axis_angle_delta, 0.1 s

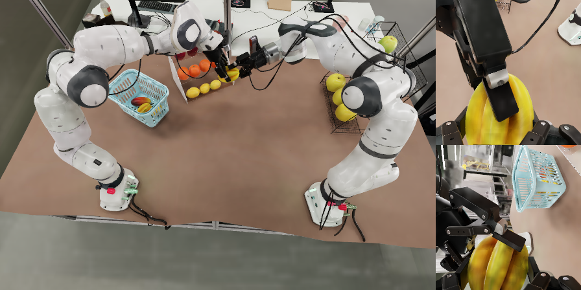R 467 -15 362, -40 88 -25, 17 -19 -97, 73. L 461 -7 348, -16 -56 -82, -98 1 18, 75. Camera -286 2 1112, 44 2 -90, 7 -100 1

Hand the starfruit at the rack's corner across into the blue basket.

right position: 0.0 0.0 0.0; rotation: 0.45 0.86 0.23 0.1; gripper: 3.3
left position: 0.0 0.0 0.0; rotation: 0.25 0.70 0.67 0.2; gripper: 3.5
